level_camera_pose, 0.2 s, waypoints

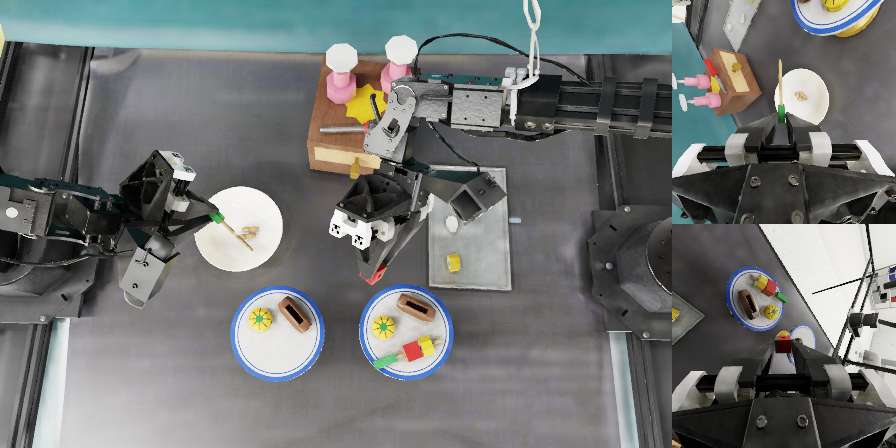R 42 611 133, -14 69 -71, -60 -63 -49, 22. L -175 662 217, 60 76 22, -51 59 -63, 10. Camera 787, -1 96 29, 100 1 0
R511653283486569429440437451022 L456666304560576522449559437010

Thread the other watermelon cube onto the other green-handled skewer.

R500642286474555421445424465020 L461658306570565528459570441000
